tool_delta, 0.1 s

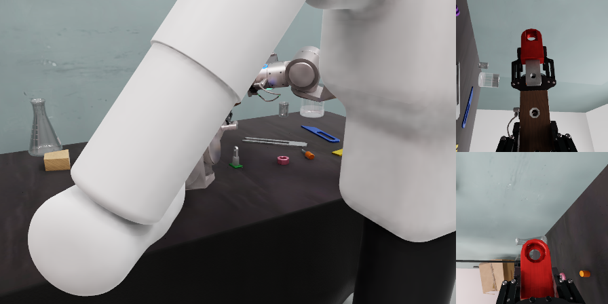R -60 175 1005, -90 17 40, 23 97 11, 42. L -4 178 871, 20 -17 97, -23 -96 -12, 42. Camera 366, 0 34 94, 100 0 0

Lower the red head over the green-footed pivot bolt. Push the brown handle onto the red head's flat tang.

R493500494500500500458 L500500500500500500458
